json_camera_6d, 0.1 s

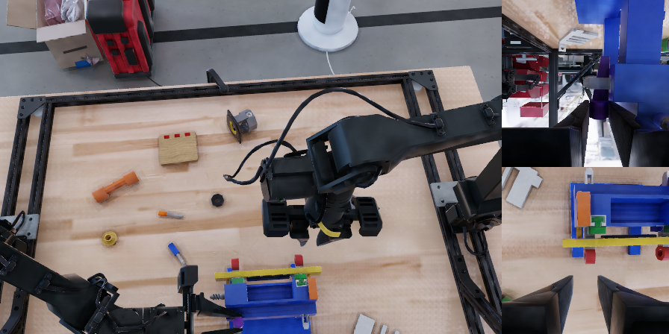R 99 121 732, -11 64 76, -99 -1 -13, 24. L -27 252 721, 97 5 24, -7 -89 45, 17. Camera 904, -1 -44 -90
{"right": {"position": [0.099, 0.121, 0.732], "rotation": [0.072, 0.769, -0.635, -0.992, -0.014, -0.129], "gripper": 0.024}, "left": {"position": [-0.027, 0.252, 0.721], "rotation": [-0.236, 0.451, 0.861, -0.067, -0.891, 0.449], "gripper": 0.017}}

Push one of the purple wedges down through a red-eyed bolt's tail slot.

{"right": {"position": [0.099, 0.121, 0.732], "rotation": [0.072, 0.769, -0.635, -0.992, -0.014, -0.129], "gripper": 0.024}, "left": {"position": [-0.027, 0.253, 0.725], "rotation": [-0.261, 0.437, 0.861, -0.065, -0.897, 0.436], "gripper": 0.013}}
